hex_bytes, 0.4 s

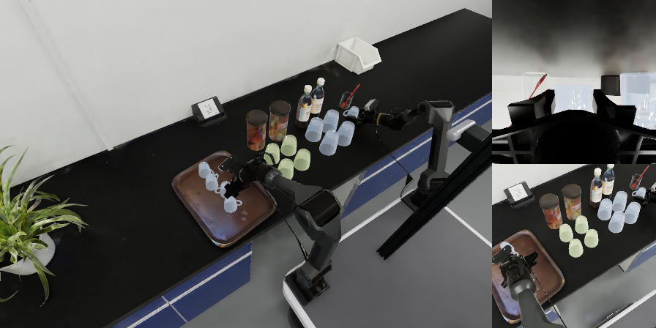R 547 961 1087, -70 34 62, -66 2 -75, 51. L -36 868 586, -30 90 33, -65 6 -76, 61. Camera 1002, 0 78 62, 100 0 0

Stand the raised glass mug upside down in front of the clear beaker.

8C180384D7F7828833CF68418A08D479A8686FC4C3
